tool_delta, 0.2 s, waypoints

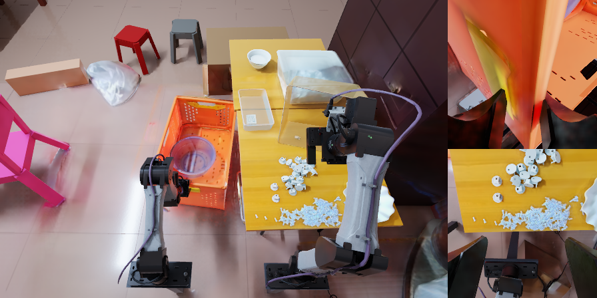R 306 638 387, 0 86 51, 100 -1 1, 87. L -160 1175 554, 9 75 66, 11 -66 74, 34. Camera 1449, 1 84 55, 100 -2 0

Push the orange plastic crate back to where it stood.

R500500500 L499498499501499500553
